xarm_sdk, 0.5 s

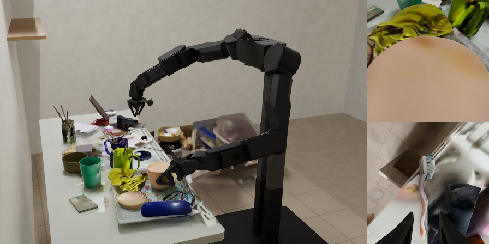R 472 -519 61, 5 -4 -100, 75 66 1, 30. L 556 253 54, 69 -49 -52, -58 -82 1, 92. Camera 990 1686 833, -32 -88 -34, -94 34 0
right.set_servo_cartesian([471.8, -519.0, 60.9, 179.5, 3.8, 131.5])
right.set_gripper_position(257)
left.set_servo_cartesian([556.4, 252.6, 53.6, 179.4, -58.4, -34.8])
left.set_gripper_position(782)

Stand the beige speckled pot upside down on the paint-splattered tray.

right.set_gripper_position(258)
left.set_servo_cartesian([555.6, 249.4, 40.8, 178.9, -58.4, -34.5])
left.set_gripper_position(435)
